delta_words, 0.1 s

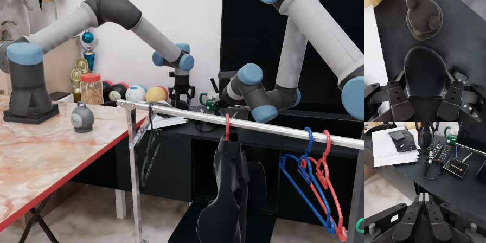R 153 474 1593, -26 62 74, 94 0 33, 1. L -2 603 2078, -1 100 -1, 95 1 32, 60. Camera 1213, 0 32 95, 100 0 0

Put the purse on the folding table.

R right 0 close 1 L up 57 near 2 tipaway 0 close 40
